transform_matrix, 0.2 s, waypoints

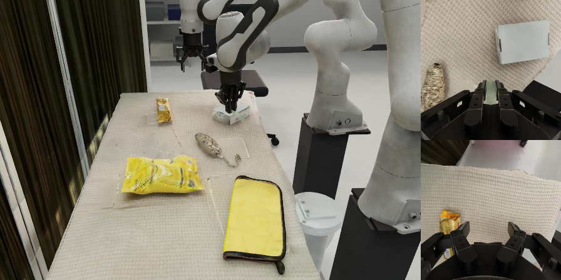R 505 -488 151, 0 0 -100, -99 -12 0, 72. L 372 -207 101, -6 -10 -99, -78 -61 11, 17. Camera 507 967 641, -4 -87 -50, -100 5 0
right matrix: 0.125 -0.992 0.000 0.505 -0.992 -0.125 -0.003 -0.488 0.003 0.001 -1.000 0.151; gripper: 0.072
left matrix: 0.617 -0.785 -0.055 0.372 -0.785 -0.611 -0.104 -0.207 0.048 0.107 -0.993 0.101; gripper: 0.017

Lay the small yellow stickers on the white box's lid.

right matrix: 0.123 -0.992 -0.001 0.505 -0.992 -0.123 -0.001 -0.488 0.001 0.001 -1.000 0.151
left matrix: 0.797 -0.601 -0.062 0.379 -0.604 -0.786 -0.135 -0.256 0.032 0.145 -0.989 0.094; gripper: 0.000
